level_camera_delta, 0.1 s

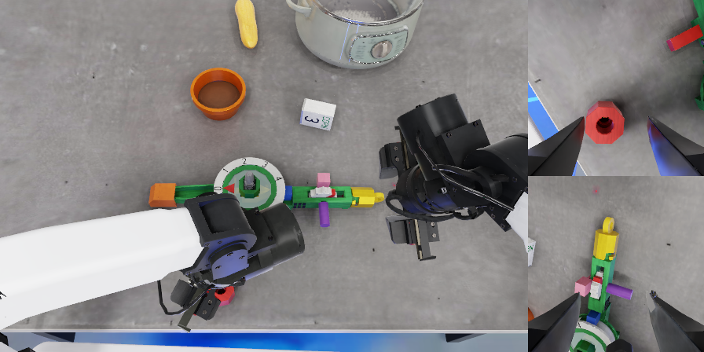R 182 557 259, -11 94 33, 11 34 -93, 52. L -65 622 171, -16 97 18, 45 -9 89, 50. Camera 706, 1 89 46, 100 -2 0

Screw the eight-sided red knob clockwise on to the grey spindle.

R513492510505499502501 L508506490496504504502
